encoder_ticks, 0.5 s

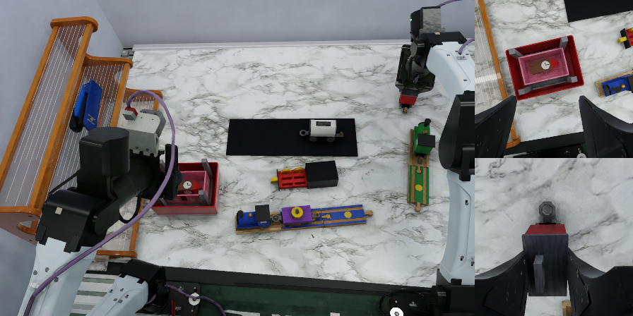R joints 2 137 122 -45 9 11, 558 -302 42, 47 -14 -87, -21 -98 4, 39. L joints -13 41 56 -55 -1 -2, 201 259 221, 76 -15 -64, -18 -98 1, 70. Camera -128 5 865, 49 14 -86, 8 -99 -12
2066,3610,3437,1541,2153,2175,39,1895,2509,2690,1419,2033,2030,70

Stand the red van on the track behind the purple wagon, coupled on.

2084,3581,3540,1402,2125,2148,0,1895,2509,2690,1419,2033,2030,70
